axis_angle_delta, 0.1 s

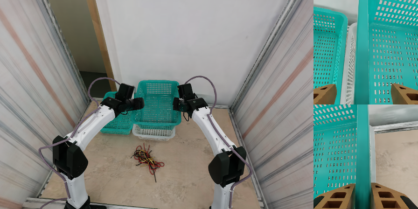R 506 -125 266, 70 14 -70, -1 -98 -20, 13. L 501 121 261, 72 -18 -67, 0 -97 25, 58. Camera -89 -36 880, 69 4 -72, 7 -100 1

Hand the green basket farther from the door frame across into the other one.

right position: 0.0 0.0 0.0; gripper: 0.0
left rotation: 0.69 -0.71 0.13 0.1; gripper: 5.7
